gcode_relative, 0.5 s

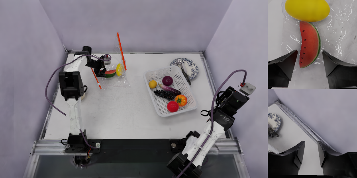R 189 -492 246, 66 -66 -35, -71 -71 0, 34. L 520 224 64, 22 -67 -71, -97 -18 -13, 71. Camera -170 2 944, 52 1 -86, 0 -100 -1

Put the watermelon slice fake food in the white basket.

T1 G91 G1 X0.0 Y0.0 Z0.0 A0.0 B0.0 C0.0 S34.4
T2 G91 G1 X2.5 Y-2.8 Z-15.1 A0.0 B0.0 C-0.2 S71.0
